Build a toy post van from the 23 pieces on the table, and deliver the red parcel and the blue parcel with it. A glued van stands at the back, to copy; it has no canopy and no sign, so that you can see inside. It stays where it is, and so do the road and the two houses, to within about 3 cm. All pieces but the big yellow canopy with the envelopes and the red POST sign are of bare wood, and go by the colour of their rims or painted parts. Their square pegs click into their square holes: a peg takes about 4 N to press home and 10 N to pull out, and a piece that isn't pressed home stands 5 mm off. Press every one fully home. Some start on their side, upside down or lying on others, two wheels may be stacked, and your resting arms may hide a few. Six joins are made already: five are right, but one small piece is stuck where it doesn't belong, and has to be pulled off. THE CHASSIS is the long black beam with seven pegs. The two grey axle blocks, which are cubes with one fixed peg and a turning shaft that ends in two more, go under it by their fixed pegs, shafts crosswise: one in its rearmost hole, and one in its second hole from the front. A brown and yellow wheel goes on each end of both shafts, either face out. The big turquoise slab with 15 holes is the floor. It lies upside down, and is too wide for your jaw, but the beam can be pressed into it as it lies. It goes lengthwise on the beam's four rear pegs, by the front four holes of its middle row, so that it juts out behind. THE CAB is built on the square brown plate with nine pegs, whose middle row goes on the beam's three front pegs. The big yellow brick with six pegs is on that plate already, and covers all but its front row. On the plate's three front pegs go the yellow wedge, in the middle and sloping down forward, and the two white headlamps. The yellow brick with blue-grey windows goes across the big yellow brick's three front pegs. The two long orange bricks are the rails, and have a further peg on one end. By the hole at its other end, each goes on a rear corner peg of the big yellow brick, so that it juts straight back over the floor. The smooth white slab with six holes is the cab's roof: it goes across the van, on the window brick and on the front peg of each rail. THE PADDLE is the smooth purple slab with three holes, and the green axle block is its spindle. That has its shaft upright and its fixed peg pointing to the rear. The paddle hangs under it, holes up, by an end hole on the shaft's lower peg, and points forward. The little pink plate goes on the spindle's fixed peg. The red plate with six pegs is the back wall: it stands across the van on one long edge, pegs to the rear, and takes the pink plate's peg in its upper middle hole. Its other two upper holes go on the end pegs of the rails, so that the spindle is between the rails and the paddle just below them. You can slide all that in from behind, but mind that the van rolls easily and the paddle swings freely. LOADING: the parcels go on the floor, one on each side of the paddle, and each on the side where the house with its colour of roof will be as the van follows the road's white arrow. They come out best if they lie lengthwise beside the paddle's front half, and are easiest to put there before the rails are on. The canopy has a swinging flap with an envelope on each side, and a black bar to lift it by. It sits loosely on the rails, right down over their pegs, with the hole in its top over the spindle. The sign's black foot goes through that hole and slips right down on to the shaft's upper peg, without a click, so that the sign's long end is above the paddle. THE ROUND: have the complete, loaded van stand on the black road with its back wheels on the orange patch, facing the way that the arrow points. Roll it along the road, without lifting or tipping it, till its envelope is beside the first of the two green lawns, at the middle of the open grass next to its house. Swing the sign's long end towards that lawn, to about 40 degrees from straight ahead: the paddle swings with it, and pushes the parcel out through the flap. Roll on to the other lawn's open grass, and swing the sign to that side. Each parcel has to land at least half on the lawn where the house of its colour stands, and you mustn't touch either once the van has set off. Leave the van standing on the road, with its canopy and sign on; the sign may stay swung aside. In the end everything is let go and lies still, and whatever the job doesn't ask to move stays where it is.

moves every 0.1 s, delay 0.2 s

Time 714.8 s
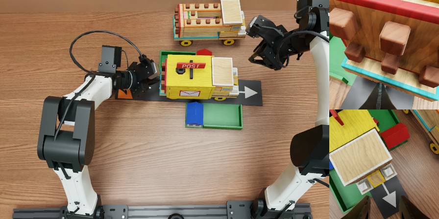C570 R558668350458588523549502587030 L495709351580556524528500404000

R475513500502471501500 L530501501498497502500
R477516500503472501500 L530503501498496502500
R478520500502472501500 L529503503498496502500
R480521499502473501500 L525503505498496502500
R484517500502479501500 L516502507499496502500
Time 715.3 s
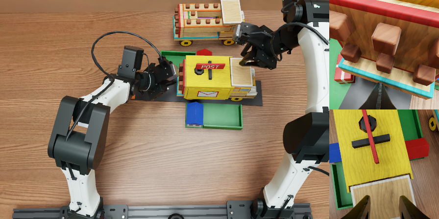C570 R551672349452588508519501598030 L510709349580556522527499404000

R489511501502486502500 L513497511501495502500
R492505501501492502500 L512493514503495502500
R493504501500495502500 L513492514504496501500
R493504501499496501500 L510493514504497501500
R493505501499497501500 L509493514503497501500
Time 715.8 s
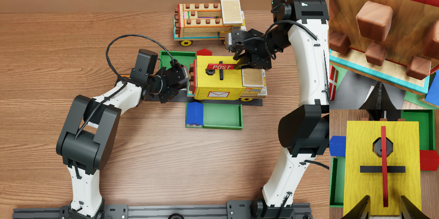C570 R549675349451587503504499600030 L517711347579557521528496404000

R494505501499497501500 L508492514504497501500
R495505501 L509492514504497501500
R497503501 L509492513504497501500
R498501500 L508492513504497501500
L507492513504497501500
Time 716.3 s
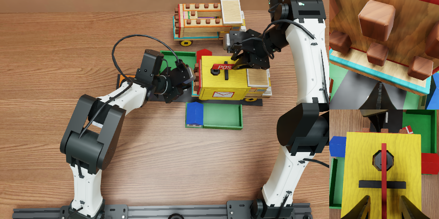C570 R547677349451587501501500600030 L520711347579557521528495404000

L504492514504497501500
L503492514504497501500
L502491514504497501500
L501491514505498501500
L502491514505498501500
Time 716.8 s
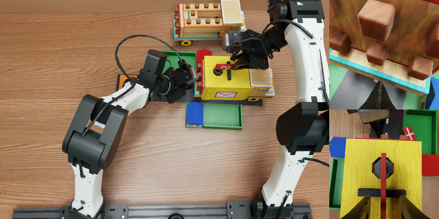C570 R547677349450587501501500600030 L521711347579557521529495404000

L502491514505498501500
L501493510504498501500
L500497506
L499500503
L499499502
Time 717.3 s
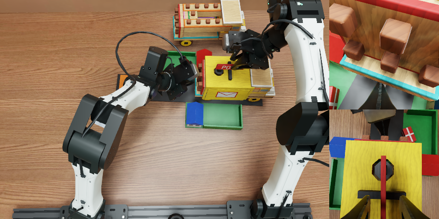C570 R547677349450587501501500600030 L522709350578557524530498405000

hold
hold
hold
R500499500500500503500
R500499500500500506500
R501500500499499510500
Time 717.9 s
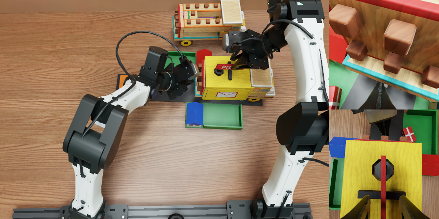C570 R547677349450587501501500600030 L521709350578557525531499405000

R502501500499499513500
R503503500499499510500
R504506500498500507500
R503508499497500504500
R504509499497500502500
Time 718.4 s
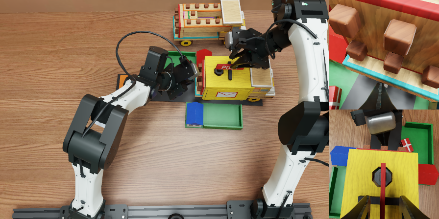C570 R545674349441581501499497600030 L521709350578557525531499405000

R505510499497501501500
R505510499496501501500
R505508500497501501500
R503505501
R501503500
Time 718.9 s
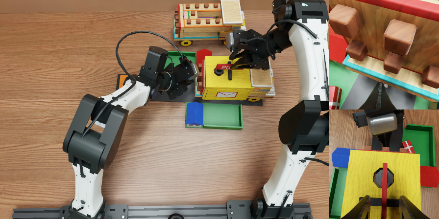C570 R546676349440580500499499600030 L521709350578557525531499405000

hold
hold
hold
hold
R499504499499501499500
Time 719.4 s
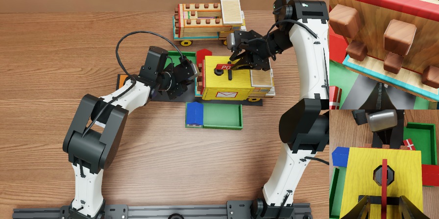C570 R546677349439579499499500600030 L521709350578557525531499405000

R497507497
R497507496
R496502498
R495498499
R494495499
R493494499
